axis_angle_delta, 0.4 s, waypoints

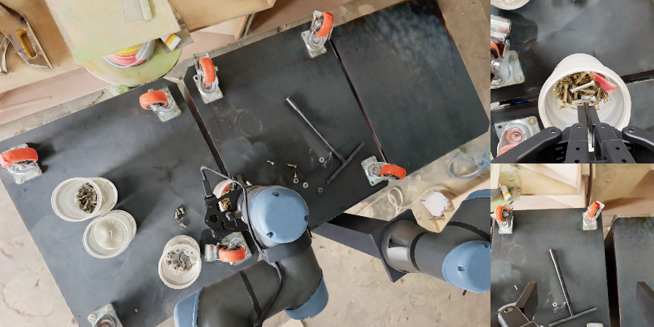R 370 -339 561, 50 2 -86, -1 -100 -3, 88. L 360 115 174, 0 0 -100, 98 -18 0, 5. Camera 456 212 829, -3 -23 -97, -43 -87 22

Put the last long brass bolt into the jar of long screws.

left position: -0.1 0.0 -2.9; rotation: -0.13 0.72 -0.69 0.2; gripper: 0.0
